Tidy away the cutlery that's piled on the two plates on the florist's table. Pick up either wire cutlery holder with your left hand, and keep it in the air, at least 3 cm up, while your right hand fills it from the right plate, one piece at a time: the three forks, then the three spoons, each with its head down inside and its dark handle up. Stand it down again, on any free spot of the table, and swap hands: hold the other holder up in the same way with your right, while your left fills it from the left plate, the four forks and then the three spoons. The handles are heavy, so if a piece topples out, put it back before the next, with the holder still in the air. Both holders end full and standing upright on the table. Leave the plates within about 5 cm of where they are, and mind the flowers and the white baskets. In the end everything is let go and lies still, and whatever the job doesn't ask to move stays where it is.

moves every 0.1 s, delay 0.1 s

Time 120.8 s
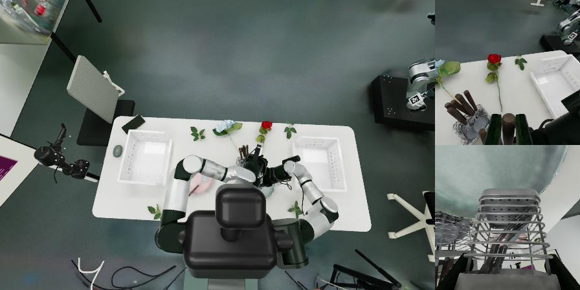C570 R566824313434574491485475405077e620750262 L562775337546556569589478459013e474719305

L502508500
L501502500
hold
hold
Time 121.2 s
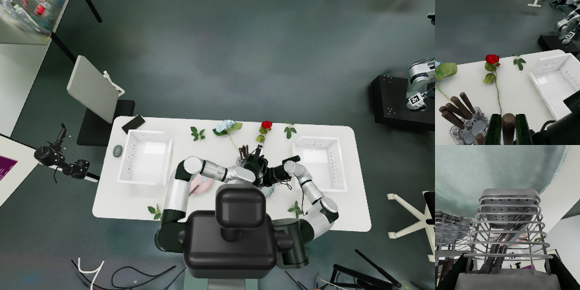C570 R566824313434574491485475405077e620750262 L563777337547556569588478457013e474722305

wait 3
L501505498
L501508496
L501519492
L501526490
L502534486
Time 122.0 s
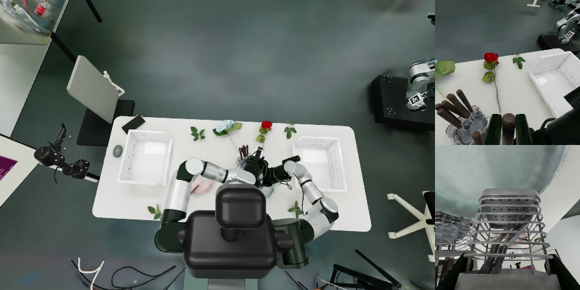C570 R566824313434574491485475405077e620750262 L564782335547555569588478457013e475726304

L502536485
L501533486e504529489
L501527489e502526489
L500516494
